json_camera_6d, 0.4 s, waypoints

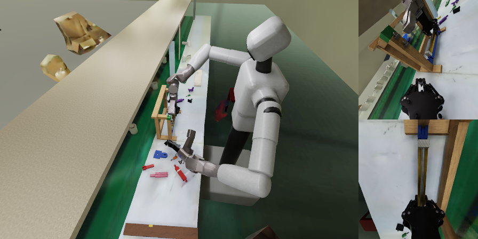R -39 -39 1249, 0 70 72, -99 -9 9, 22. L -63 141 1043, -54 -34 77, 72 29 63, 14. Camera 906, 0 -70 -71
{"right": {"position": [-0.039, -0.039, 1.249], "rotation": [-0.125, 0.710, -0.693, -0.992, -0.086, 0.091], "gripper": 0.022}, "left": {"position": [-0.063, 0.141, 1.043], "rotation": [0.435, -0.897, -0.086, 0.717, 0.287, 0.635], "gripper": 0.014}}

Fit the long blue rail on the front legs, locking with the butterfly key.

{"right": {"position": [-0.039, -0.039, 1.249], "rotation": [-0.123, 0.712, -0.692, -0.992, -0.087, 0.088], "gripper": 0.035}, "left": {"position": [-0.063, 0.141, 1.043], "rotation": [0.434, -0.897, -0.088, 0.718, 0.285, 0.635], "gripper": 0.000}}
